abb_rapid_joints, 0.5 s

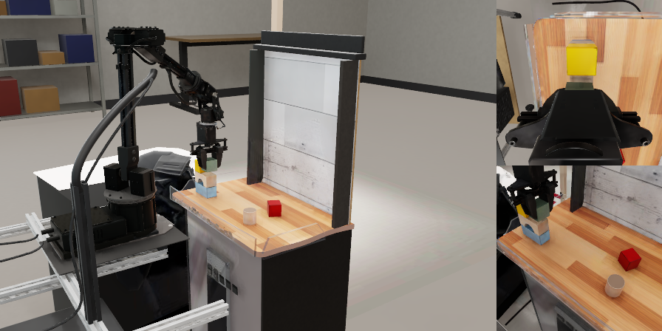R joints 26 4 30 1 59 -65, 246 111 91, -2 -2 -100, 100 -2 -2, 30. Camera -335 -896 445, 54 79 -30, 82 -57 0
MoveAbsJ [26.0,3.6,29.8,1.4,58.9,-64.9], vmax, fine, tool0;
g_MoveTo 29.6;

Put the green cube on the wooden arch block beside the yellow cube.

MoveAbsJ [26.1,5.1,29.8,2.1,57.4,-65.0], vmax, fine, tool0;
g_MoveTo 0.0;
